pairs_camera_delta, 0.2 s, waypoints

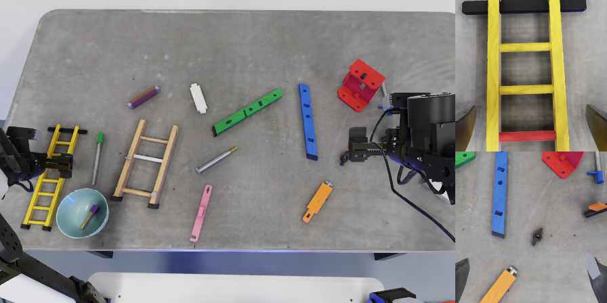R 288 -20 653, -1 -15 99, 100 0 1, 88. L -444 24 884, 5 -9 99, 99 10 -4, 81. Camera 839, 0 -41 -91

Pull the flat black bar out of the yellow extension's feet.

R: position x=+0 y=+0 z=+0 | L: position x=-1 y=+1 z=+7 rotation rx=-0.4 ry=-0.5 rz=-0.6 grip=-1
